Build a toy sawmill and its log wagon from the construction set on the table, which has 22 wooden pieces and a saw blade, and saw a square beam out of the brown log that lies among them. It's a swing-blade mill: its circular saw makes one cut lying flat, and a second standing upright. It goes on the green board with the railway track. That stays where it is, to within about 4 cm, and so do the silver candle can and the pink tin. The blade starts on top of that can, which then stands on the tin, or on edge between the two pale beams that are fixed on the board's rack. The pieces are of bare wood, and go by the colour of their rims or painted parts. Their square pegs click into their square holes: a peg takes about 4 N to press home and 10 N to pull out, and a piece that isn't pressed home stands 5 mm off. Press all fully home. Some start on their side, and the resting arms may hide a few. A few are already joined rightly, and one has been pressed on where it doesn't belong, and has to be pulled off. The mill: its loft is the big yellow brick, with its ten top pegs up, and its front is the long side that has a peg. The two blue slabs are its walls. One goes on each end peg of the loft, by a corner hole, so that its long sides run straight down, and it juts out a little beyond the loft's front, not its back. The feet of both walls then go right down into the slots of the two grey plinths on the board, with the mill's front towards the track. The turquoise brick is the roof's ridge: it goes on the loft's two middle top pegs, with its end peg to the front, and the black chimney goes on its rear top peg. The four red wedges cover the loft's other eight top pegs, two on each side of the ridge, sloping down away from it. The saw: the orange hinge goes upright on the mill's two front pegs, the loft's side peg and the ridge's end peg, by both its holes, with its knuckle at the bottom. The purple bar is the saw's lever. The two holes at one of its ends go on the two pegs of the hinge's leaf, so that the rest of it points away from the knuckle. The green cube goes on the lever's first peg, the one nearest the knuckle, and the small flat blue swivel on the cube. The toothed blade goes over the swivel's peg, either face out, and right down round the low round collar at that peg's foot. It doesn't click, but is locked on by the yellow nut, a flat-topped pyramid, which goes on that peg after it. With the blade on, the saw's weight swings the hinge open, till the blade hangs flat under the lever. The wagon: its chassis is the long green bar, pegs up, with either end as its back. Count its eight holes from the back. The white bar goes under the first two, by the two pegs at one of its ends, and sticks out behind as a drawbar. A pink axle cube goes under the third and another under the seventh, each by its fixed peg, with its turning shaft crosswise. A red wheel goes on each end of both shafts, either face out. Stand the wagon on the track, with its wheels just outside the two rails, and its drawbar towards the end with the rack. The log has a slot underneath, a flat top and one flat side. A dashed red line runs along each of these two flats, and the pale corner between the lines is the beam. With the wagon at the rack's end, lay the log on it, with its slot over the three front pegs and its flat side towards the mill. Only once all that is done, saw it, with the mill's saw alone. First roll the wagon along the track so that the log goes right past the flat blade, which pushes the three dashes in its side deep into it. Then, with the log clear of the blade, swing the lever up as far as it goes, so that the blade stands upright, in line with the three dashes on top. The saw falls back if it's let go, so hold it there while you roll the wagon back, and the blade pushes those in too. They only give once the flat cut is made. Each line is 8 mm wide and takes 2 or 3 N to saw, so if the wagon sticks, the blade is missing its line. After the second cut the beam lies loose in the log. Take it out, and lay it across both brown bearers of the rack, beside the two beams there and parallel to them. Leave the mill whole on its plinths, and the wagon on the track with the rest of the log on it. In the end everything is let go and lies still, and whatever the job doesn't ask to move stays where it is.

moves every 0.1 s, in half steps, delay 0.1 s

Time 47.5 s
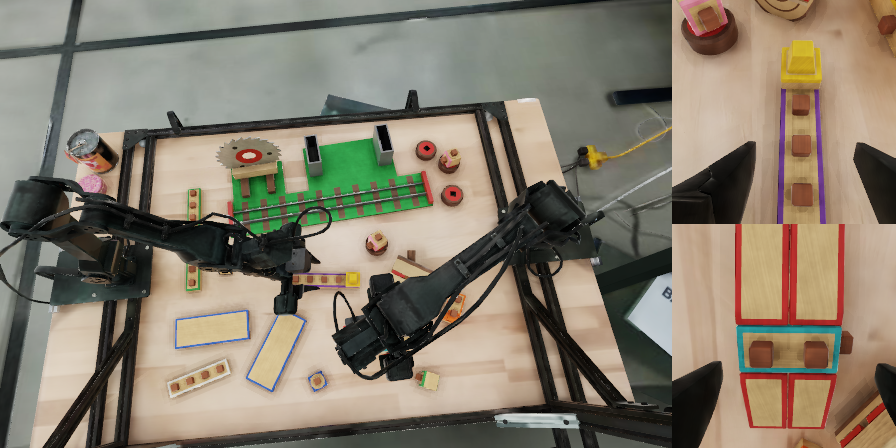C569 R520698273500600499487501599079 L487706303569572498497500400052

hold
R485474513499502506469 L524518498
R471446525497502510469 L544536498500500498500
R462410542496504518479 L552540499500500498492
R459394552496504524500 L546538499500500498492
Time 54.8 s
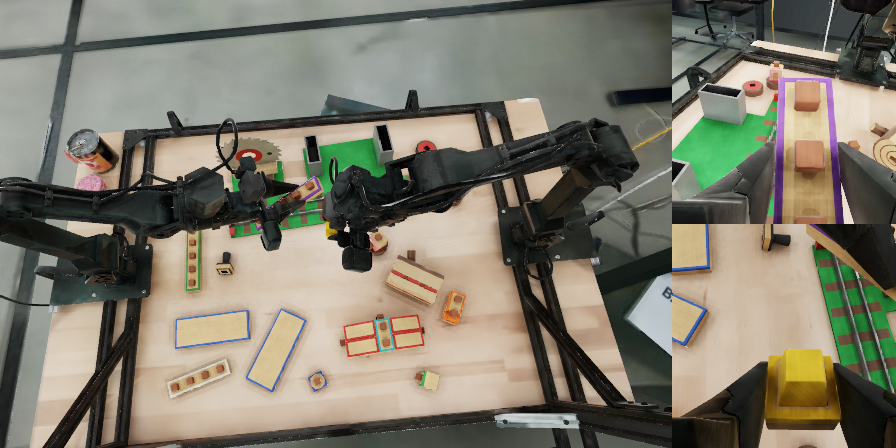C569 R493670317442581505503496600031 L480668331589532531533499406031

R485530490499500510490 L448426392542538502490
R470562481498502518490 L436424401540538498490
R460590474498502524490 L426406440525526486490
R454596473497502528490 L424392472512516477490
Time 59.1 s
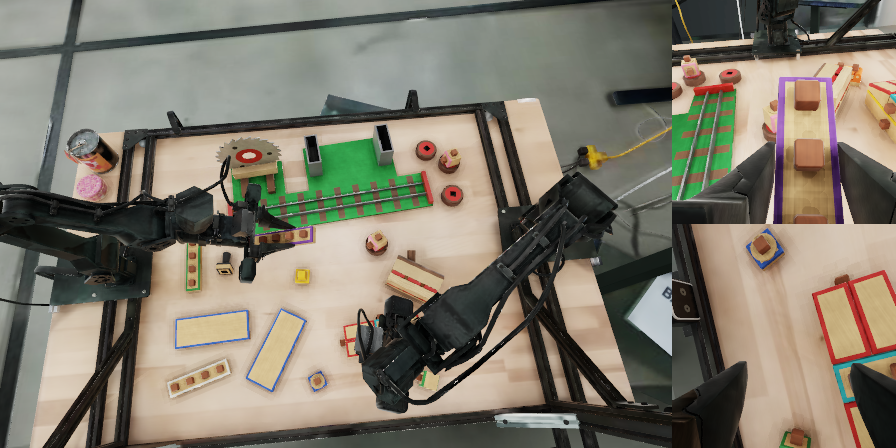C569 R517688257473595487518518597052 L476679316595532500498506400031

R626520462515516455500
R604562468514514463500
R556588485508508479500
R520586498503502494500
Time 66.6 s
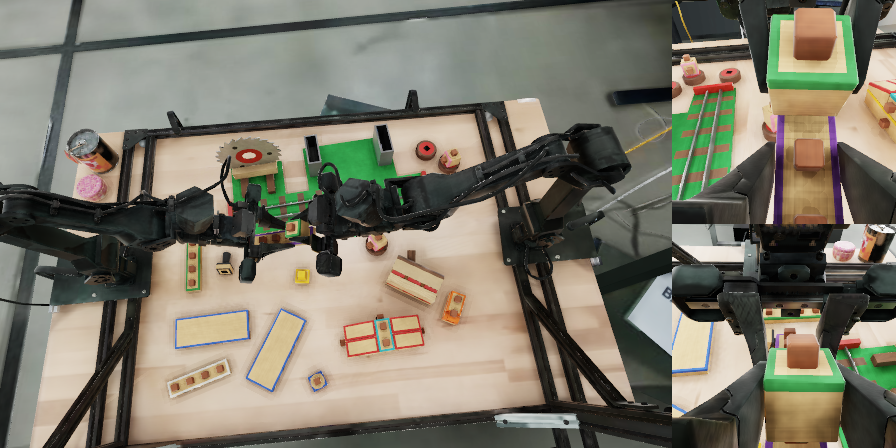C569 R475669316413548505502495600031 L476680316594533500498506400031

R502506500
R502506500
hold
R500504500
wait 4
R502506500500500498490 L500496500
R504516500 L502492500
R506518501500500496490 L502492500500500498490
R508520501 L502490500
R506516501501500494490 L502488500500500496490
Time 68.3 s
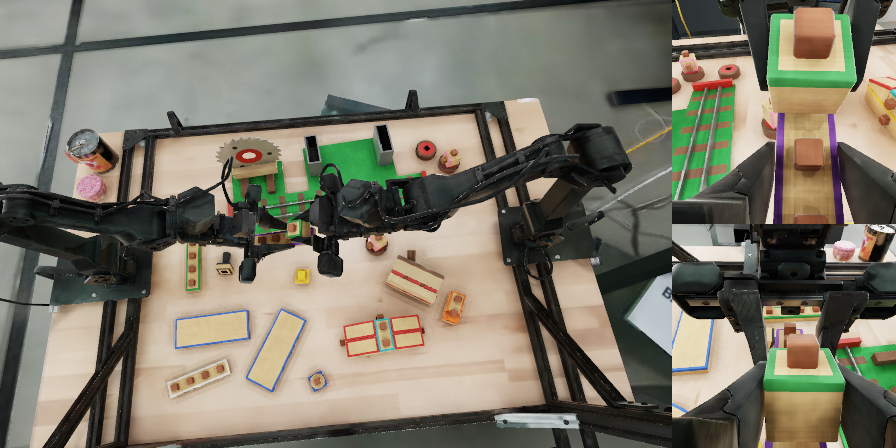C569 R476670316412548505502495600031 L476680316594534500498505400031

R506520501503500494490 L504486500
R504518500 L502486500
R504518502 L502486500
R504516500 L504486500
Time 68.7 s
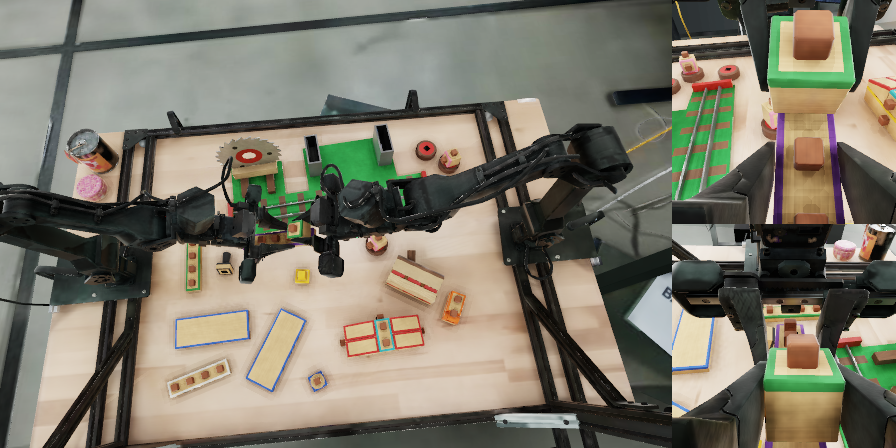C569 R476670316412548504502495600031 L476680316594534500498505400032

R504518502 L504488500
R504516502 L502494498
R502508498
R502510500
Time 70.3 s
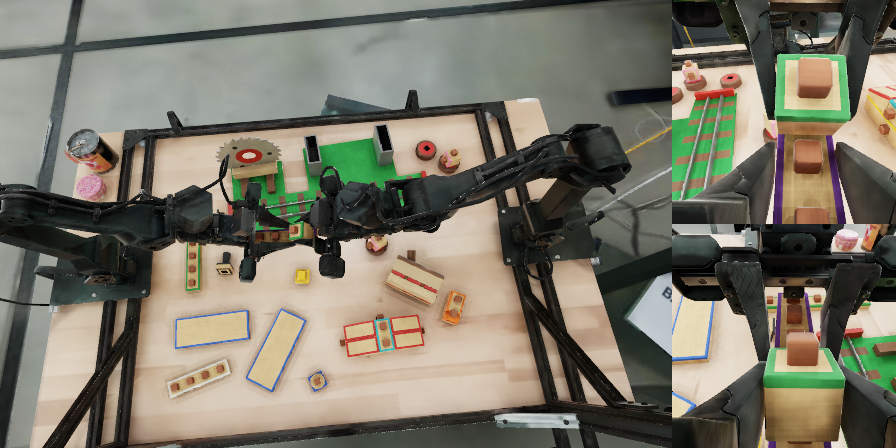C569 R476672316414551505502494600031 L477678316595531500499506400031

R484456498
R482446498 L498508500
R488460499 L498508500
R494482499 L498506502
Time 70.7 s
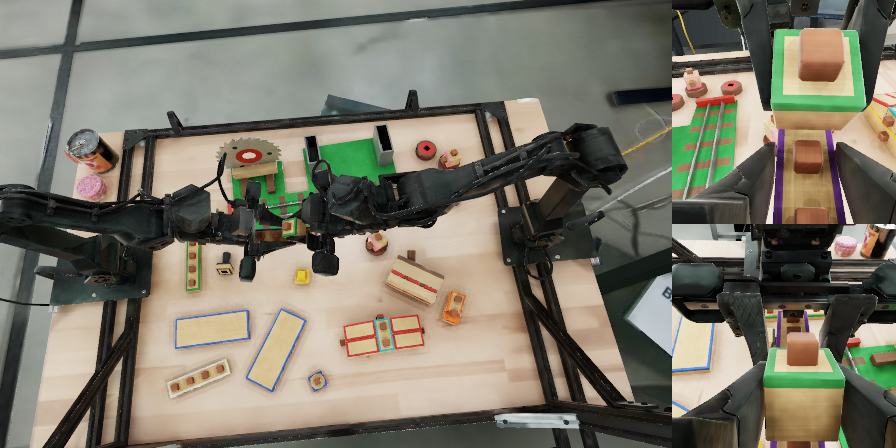C569 R474667316415552505502494600031 L477676316596529500498506400031

R498494500 L498504500
R498494500
R498492500
R500492500
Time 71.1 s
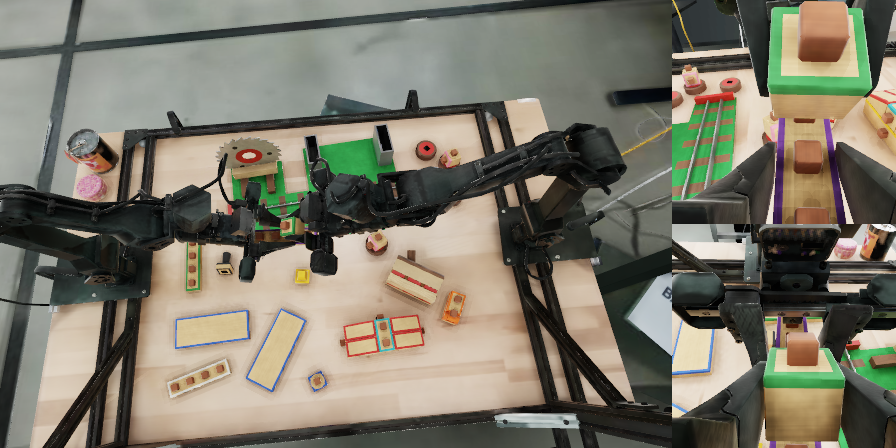C569 R473666316415552505502494600031 L477677316595530500498506400031

R500492500
R500494500
hold
hold
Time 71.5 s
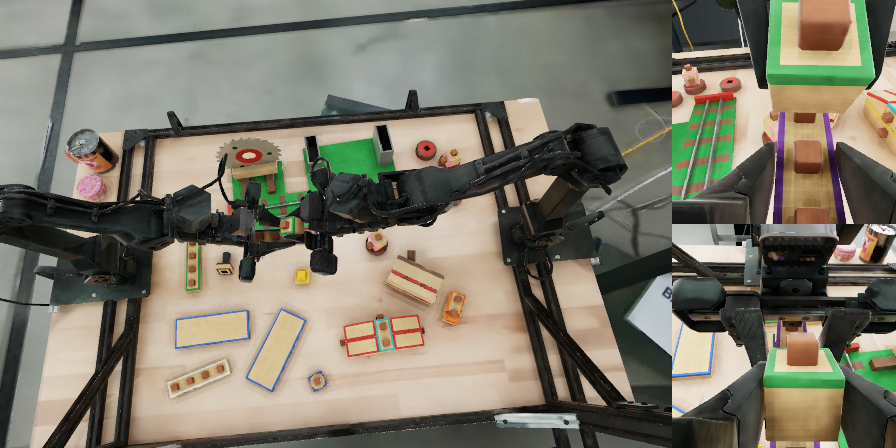C569 R473665316414551505502494600031 L477677316595530500498506400031

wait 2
R530506501501498494490 L514528505500500504490
R562514502499496486490 L527556507497500508490
R600522504498494478490 L543588514493498513490
R620526504497494474490 L551604515490498517490
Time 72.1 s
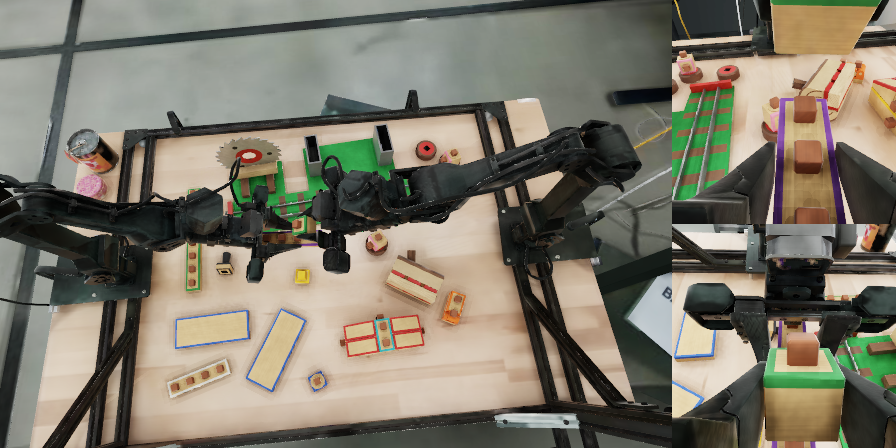C569 R482666316417556503500495600031 L480685317594534500498504400031

R630528503497492472490 L553610515490498519490
R629526501497492472490 L551606515492498517490
R631526501497492472490 L535586510495500510490
R630526503497494472490 L520568506497500506490
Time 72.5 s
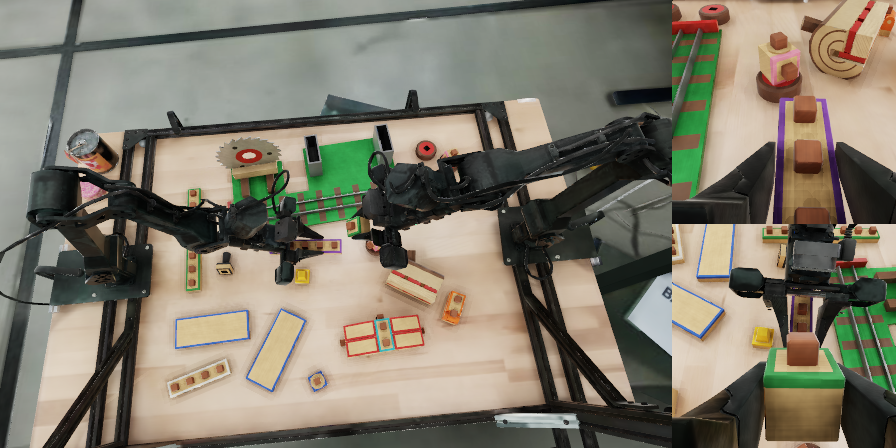C569 R507670316429571498494497600031 L489706319589545499500498400031

R628528503497494472490 L506536501
R626526503497492472490 L502510500
R602522502498494478490
R578516500498496482490
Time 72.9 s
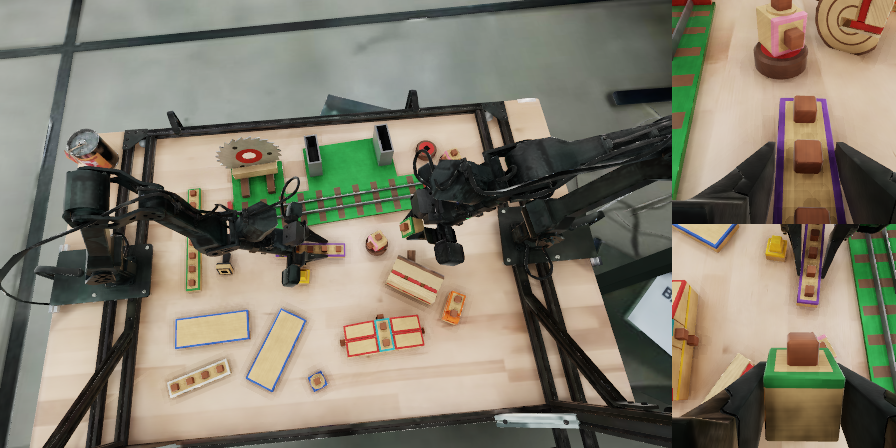C569 R529673317442581494490501600031 L491713320588547498499498400031

R540508500499498490490
R514504499
hold
hold
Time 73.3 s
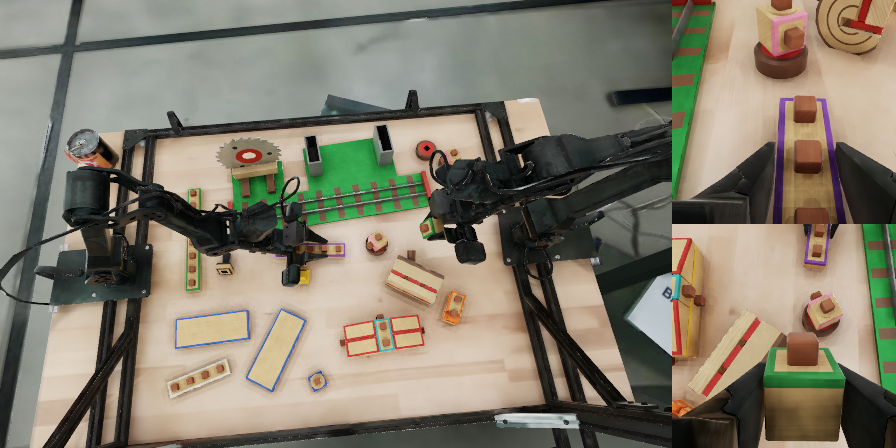C569 R539675317449586492488503599031 L491713320588547498500498400031

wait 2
R479520492501500492490 L500510500
R455538483501500486490 L500520500
R459532486501500488490 L500520500502500500490
R459532486503500486490 L500508500502500500514
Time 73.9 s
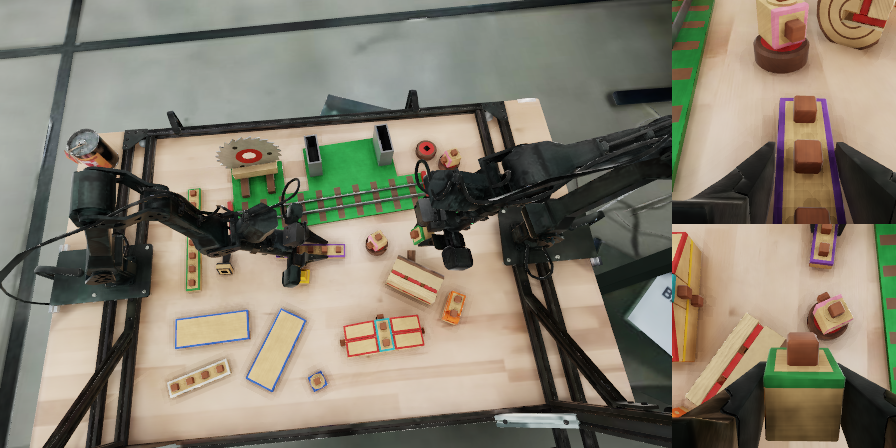C569 R536679315453588492488503599031 L491715320588547498500497400031

R453538483504500484490 L500502500502500500505
R446544480502500482490
R461530486501500488490
R459530486501500486490
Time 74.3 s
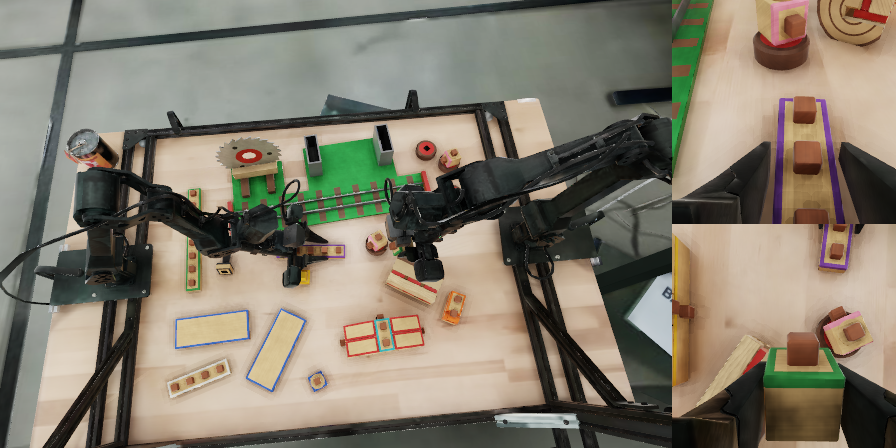C569 R526687312464593494488502599031 L491716320588547499500498400036

R452538481502500484490
R444544478502500482490
R463530486503500486490
R461528486503500486490 L488494501
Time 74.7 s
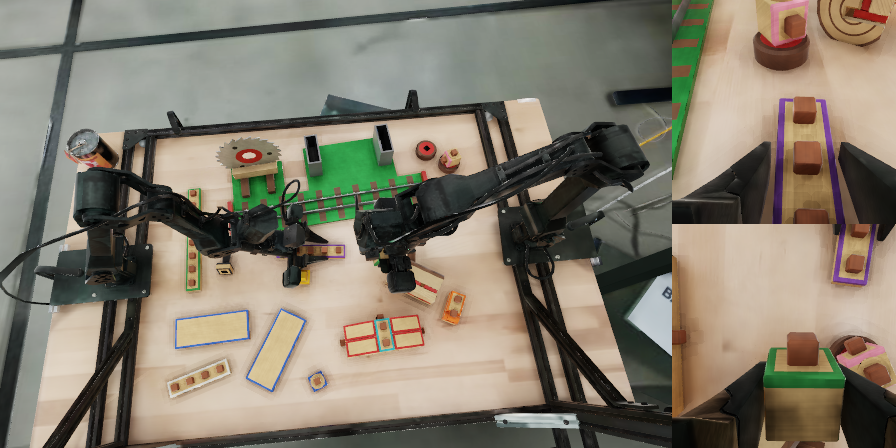C569 R517694309474596495489502599031 L491716320588547499500498400036

R453536483502500484490 L476488502
R446544478502500482490 L470486501
R463530484501500488490 L480490500
R465528486501500488490 L478490500
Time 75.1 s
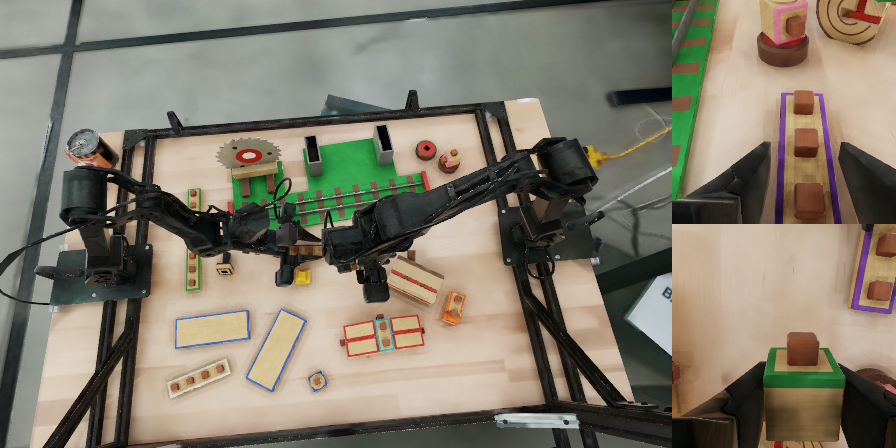C569 R508702306485599497489501599031 L487714320588547499500498400036

R463532486501500486490 L476486500
R461530486501500488490 L474486499
R469526489501500490490 L478490500
R481516492501500494490 L486494499
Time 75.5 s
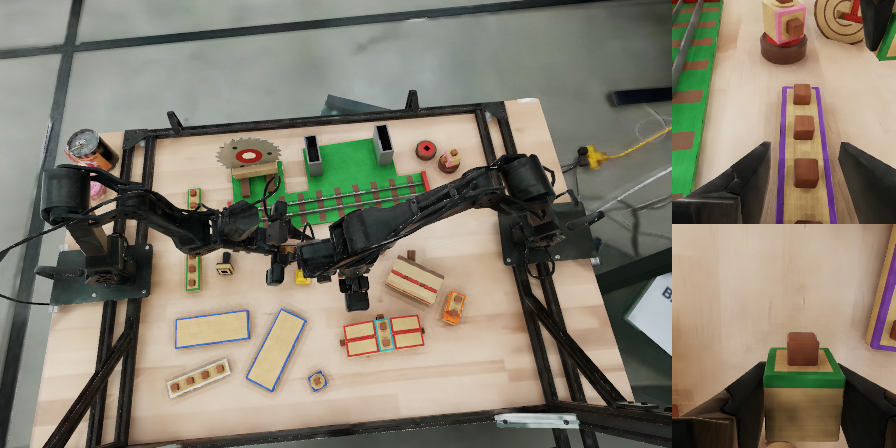C569 R502707303492600498489501599031 L483711320588547499500498400036

R488516495 L496496500
R490518497500500498490
R492520497
R492514497500500498490
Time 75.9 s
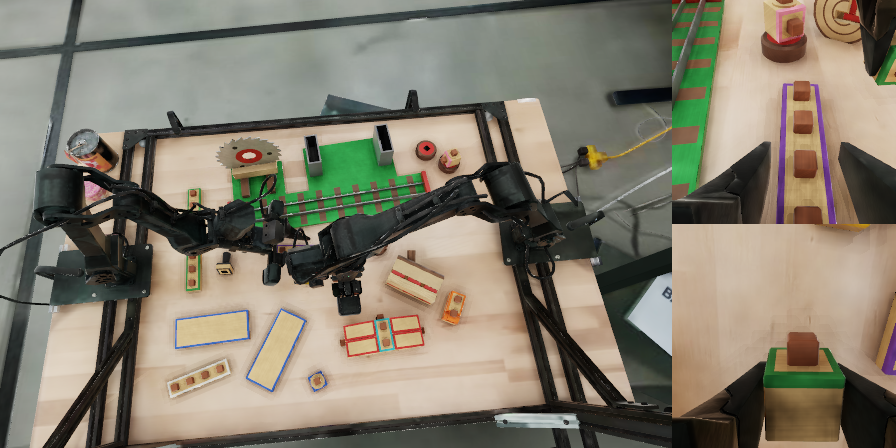C569 R499711302496600498489501599031 L481711320588547499500498400036

R494510497
R494510497
R496510498
R496510498500500498490
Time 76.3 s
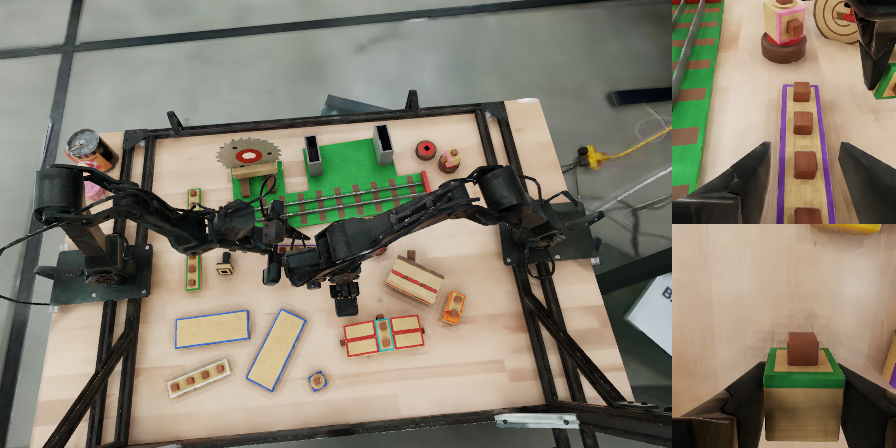C569 R498713302497600498489501599031 L481710320588547499500498400036

R496508498
R496506498
hold
hold
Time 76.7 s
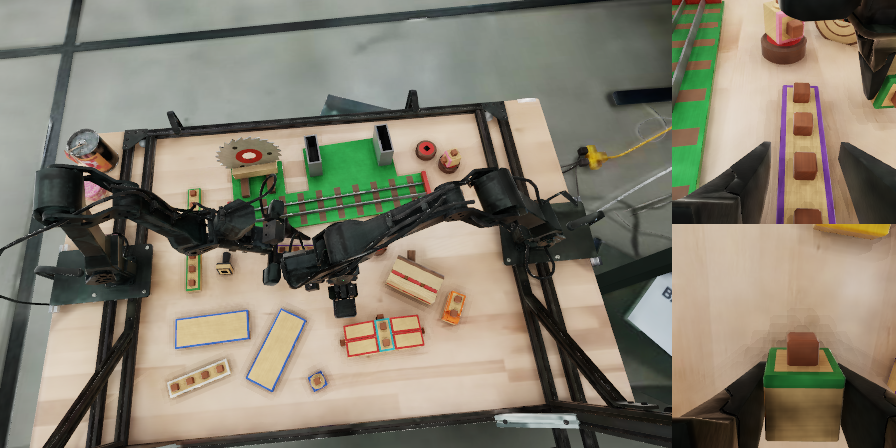C569 R497715302498600498489501599031 L481710320588547499500498400036

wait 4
R498512498
R496522496500496502490
R498516496500498500515
R500506498500500500515
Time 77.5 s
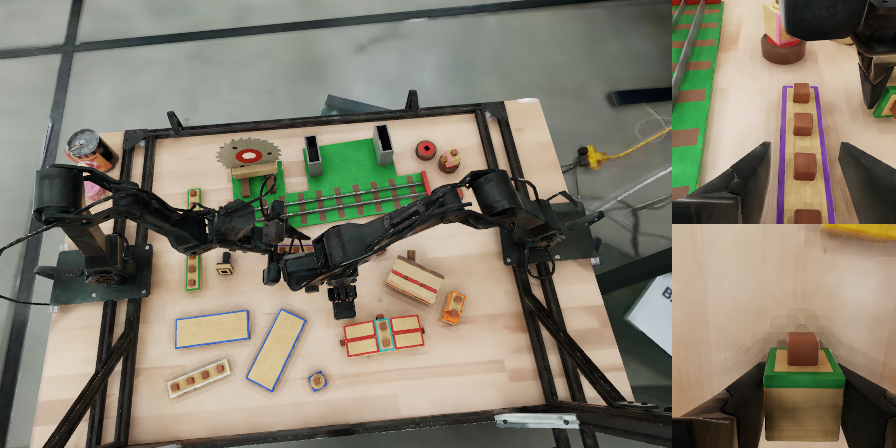C569 R497718301497600498488501599031 L481710320588547499500498400036

R498500500500500500513
hold
hold
hold
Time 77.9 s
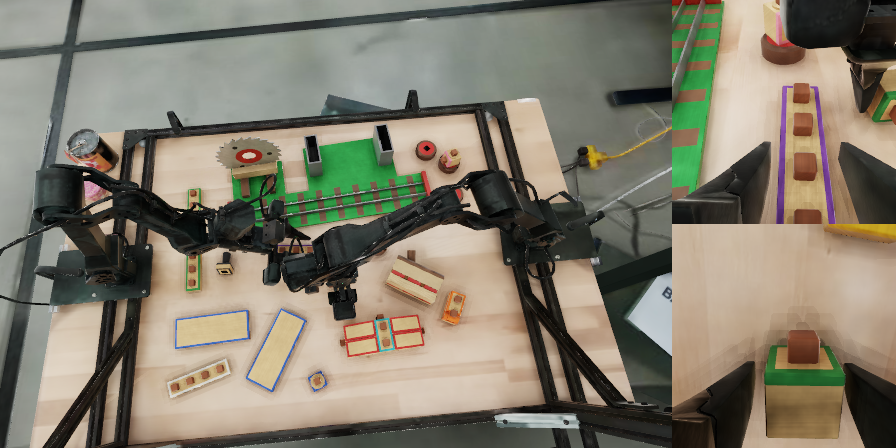C569 R497718301497600498488501599044 L481710320588547499500498400036

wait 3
R502468500
R504440500
R529420507497500510500 L507480487497498506517
R555416514494500518500 L517456476497496512517
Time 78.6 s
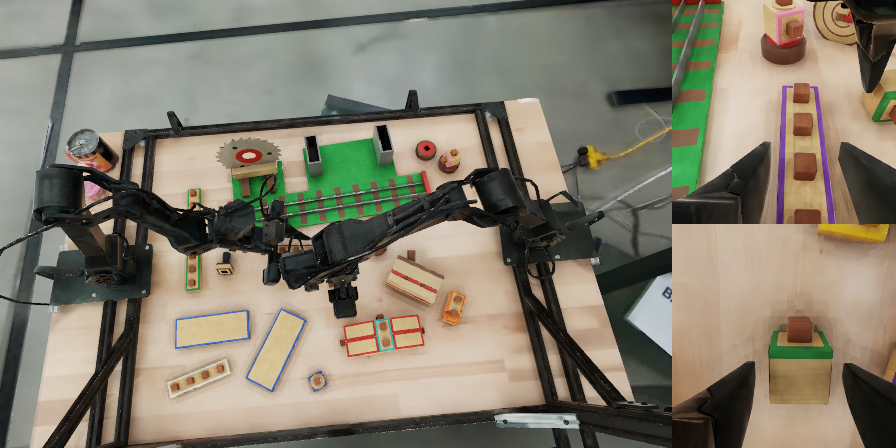C569 R498711301497600498488501599044 L481709320588547499500498400039

R581424518493500525500 L532468441495488528511
R590428521493500529500 L545490416496482540500
R600432524493500531500 L535502411498484538500
R602428524493500533500 L522504424503486530500
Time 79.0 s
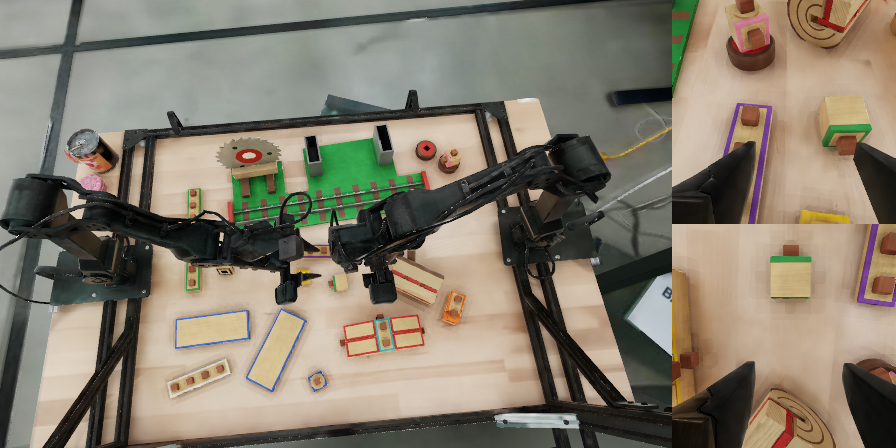C569 R513695305479598494488504599044 L488705307577564504508497400052

R604428524493500533500 L508504459502492516500
R604428524493500531500 L503502488501496506500
R588438521493500527500 L500504504
R575448518494500523500
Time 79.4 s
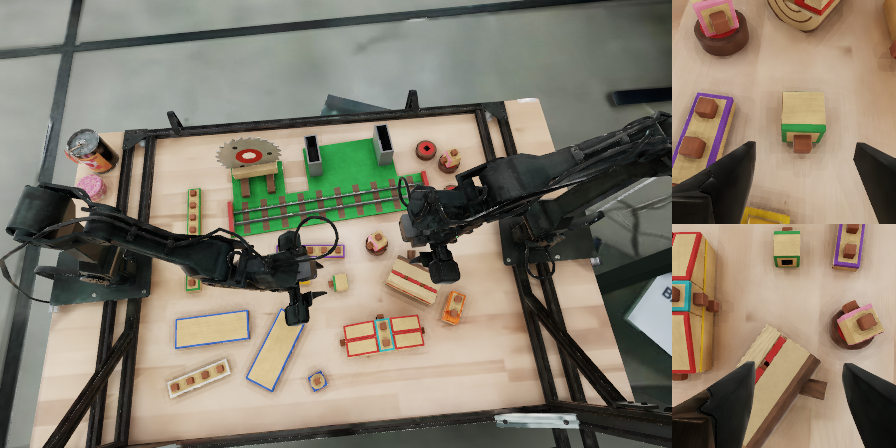C569 R533680310457590489487506599044 L489706300570571509513500401052

R541472510497500514500
R514492503
hold
hold
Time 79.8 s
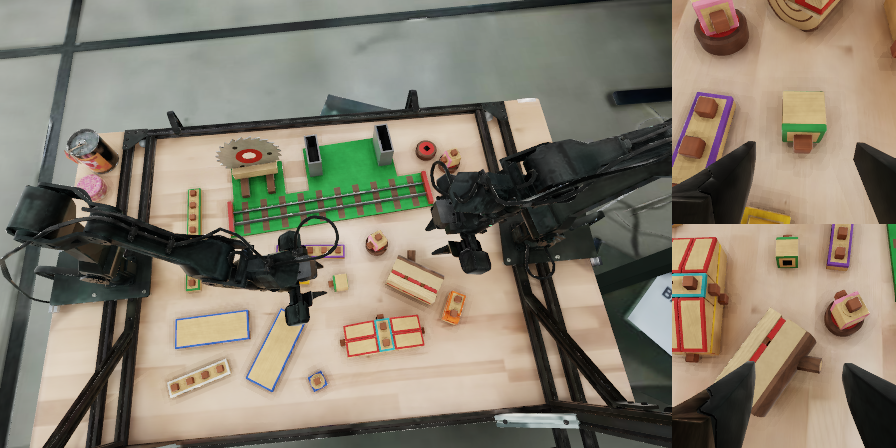C569 R540675311450586487486507599044 L489706300569571509513500401052

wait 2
L520518502
L538538502
L546544505500500498491
L544540504500500498491
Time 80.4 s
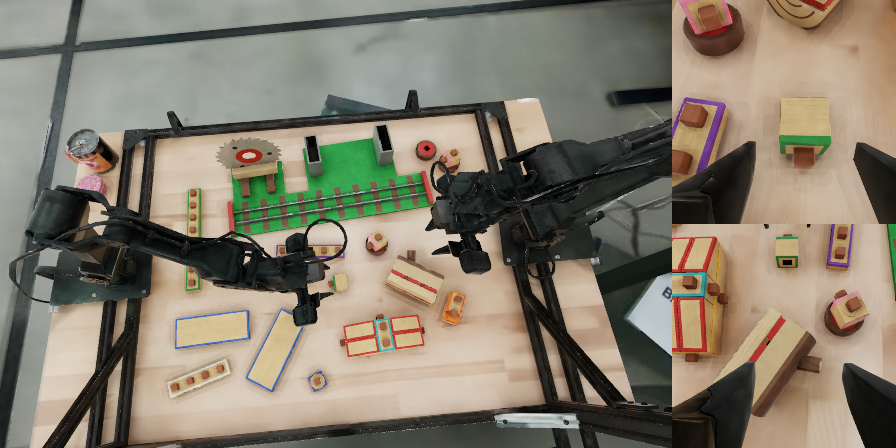C569 R540675311450586487486507599044 L493710300569572509513500401052

L534532503500500500494
L528524503
L514512501500500500460
L506504501500500500460
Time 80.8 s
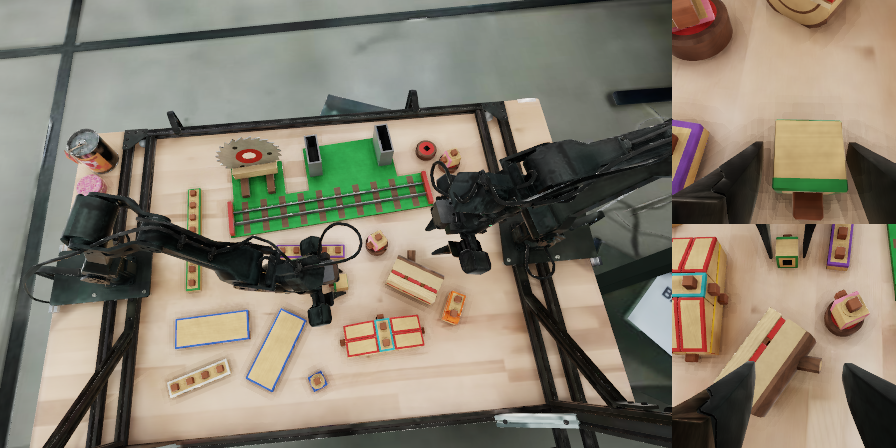C569 R540675311450586487486507599044 L500717301569572509513500401038

L500500500500500500468
L500500500500500500469
L500500500500500500469
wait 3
L498472502504504502490
L494442503510506505490
L480444514534518523490
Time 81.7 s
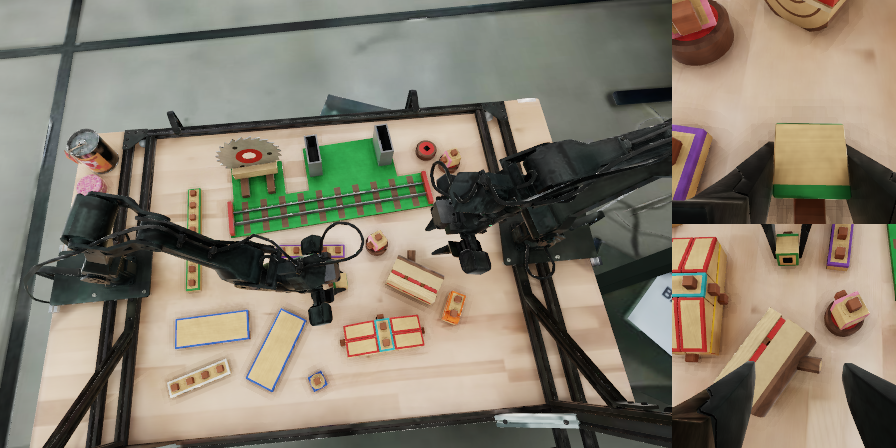C569 R540675311450586487486507599044 L500714301569572509512502401031

L466462523556530542490
L446466533567540555490
L440456534565546557490
L436458534560550560490
